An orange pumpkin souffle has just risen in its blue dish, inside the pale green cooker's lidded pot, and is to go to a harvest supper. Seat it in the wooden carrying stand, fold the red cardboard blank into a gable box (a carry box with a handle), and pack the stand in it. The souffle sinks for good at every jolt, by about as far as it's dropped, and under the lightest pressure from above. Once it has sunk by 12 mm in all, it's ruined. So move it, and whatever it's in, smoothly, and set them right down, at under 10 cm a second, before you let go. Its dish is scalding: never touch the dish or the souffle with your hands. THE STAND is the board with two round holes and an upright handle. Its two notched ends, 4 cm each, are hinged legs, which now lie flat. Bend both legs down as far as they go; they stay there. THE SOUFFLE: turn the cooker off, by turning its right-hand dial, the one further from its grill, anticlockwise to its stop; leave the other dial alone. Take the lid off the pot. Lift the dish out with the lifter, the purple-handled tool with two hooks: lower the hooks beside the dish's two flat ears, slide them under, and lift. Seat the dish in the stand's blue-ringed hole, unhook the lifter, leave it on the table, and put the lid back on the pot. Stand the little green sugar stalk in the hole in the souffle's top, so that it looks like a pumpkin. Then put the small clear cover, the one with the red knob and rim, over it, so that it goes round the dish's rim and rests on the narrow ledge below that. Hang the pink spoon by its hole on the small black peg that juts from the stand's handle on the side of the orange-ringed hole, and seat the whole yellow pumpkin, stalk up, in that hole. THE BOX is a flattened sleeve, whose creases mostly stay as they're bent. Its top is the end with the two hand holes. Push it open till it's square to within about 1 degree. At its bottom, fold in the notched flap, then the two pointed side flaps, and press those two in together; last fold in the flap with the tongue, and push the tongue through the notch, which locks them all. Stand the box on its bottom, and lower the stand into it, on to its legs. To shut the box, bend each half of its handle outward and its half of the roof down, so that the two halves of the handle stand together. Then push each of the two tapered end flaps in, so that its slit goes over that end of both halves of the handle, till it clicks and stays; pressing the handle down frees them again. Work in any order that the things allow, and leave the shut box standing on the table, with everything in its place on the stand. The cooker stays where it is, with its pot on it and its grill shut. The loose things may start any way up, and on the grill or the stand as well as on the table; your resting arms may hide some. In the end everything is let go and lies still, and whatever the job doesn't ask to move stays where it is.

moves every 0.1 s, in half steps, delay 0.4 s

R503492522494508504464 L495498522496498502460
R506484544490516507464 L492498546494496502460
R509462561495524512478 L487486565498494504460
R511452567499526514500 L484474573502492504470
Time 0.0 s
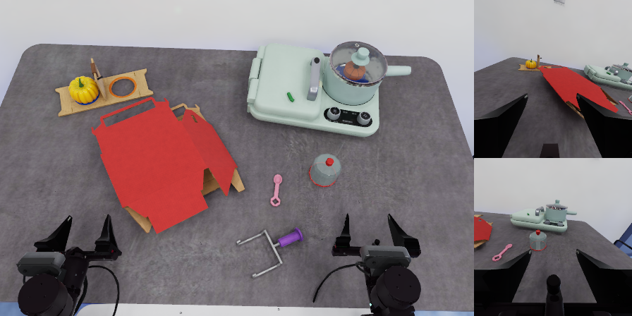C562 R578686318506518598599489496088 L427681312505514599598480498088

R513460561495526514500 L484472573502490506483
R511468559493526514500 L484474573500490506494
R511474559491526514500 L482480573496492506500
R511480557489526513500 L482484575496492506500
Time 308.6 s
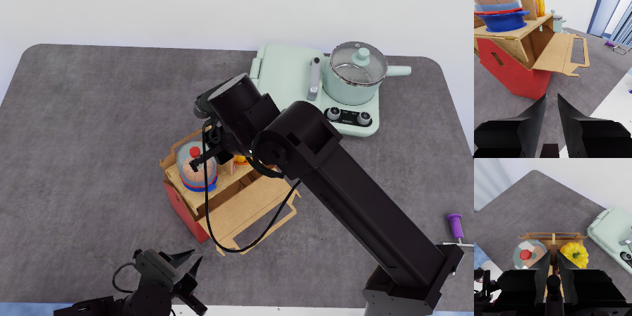C562 R494640338462578550578499562012 L485681294552550569579500439020

R490482501504498508490
R492482502502498508490
R492482502502498508490
R490484499504498508490
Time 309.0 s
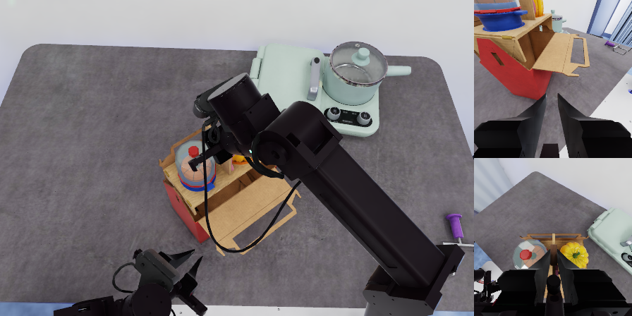C562 R494640338461577550578500562012 L485681294552550569579500439020

R490486501502498508490
R490486501502500508490
R490484501504498508490
R492484502502498508490
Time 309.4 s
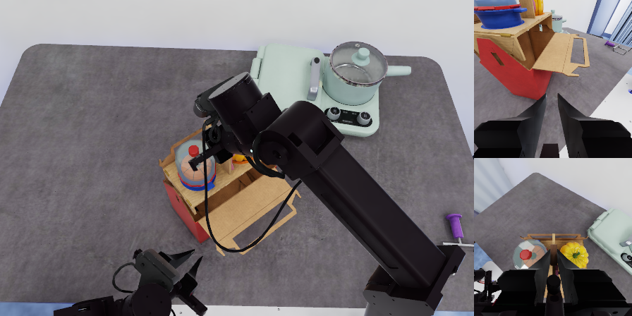C562 R494639338460577550578500562012 L485681294552550569579500439020

R492484502502498508490
R490484501502498508490
R490484501502498508490
R490486501502498508490
R490488501502498508490
R490488501502498508490
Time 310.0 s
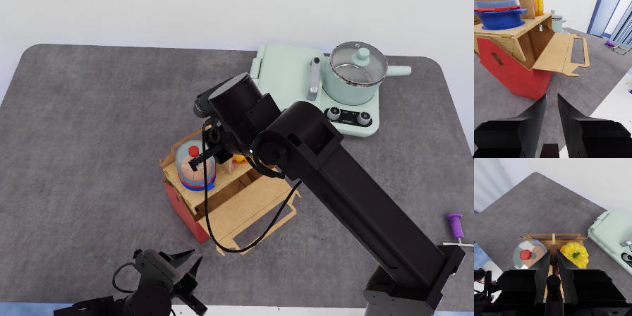C562 R494639338460577550578500562012 L485681294552550569579500439020

R490488501502500508490
R490486501504500508490
R490484501504498508490
R492484504504500508490
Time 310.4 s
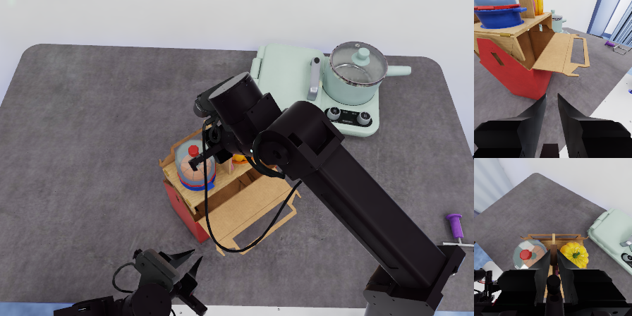C562 R494639338460577550578500562012 L485681294552550569579500439020

R492482502504500508490
R492482502504500508490
R494490504504500508490
R494496504504500508490
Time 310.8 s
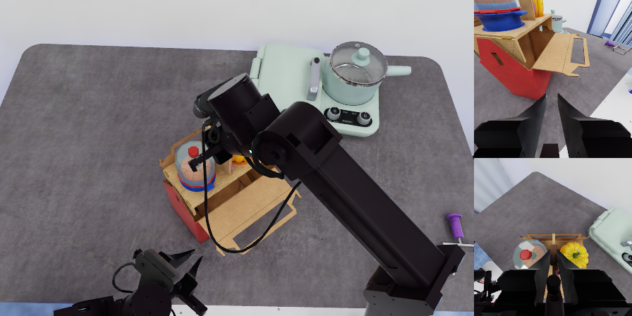C562 R494640338460577550578500562012 L485681294552550569579500439020

R494504504504500508490
R492506506503500510490
R492510506503500510490
R490514503505498510490
R490518503505498510490
